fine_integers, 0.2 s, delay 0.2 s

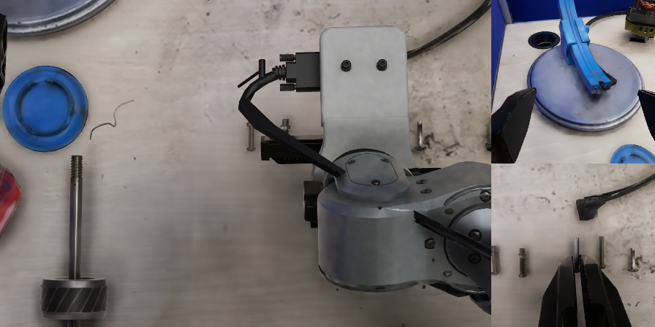R 228 -45 25, 37 2 -93, 4 -100 -1, 3. L 286 224 92, 93 -21 -31, -22 -98 2, 82. Camera 172 -2 694, 5 4 -100, 5 -100 -4
22779,-4460,2485,-30701,-529,-5956,290,28588,22360,9166,24204,-2509,17471,8180

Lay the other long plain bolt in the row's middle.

22362,-4424,1316,-30810,-718,-5996,0,28593,22335,9189,24184,-2512,17472,8180
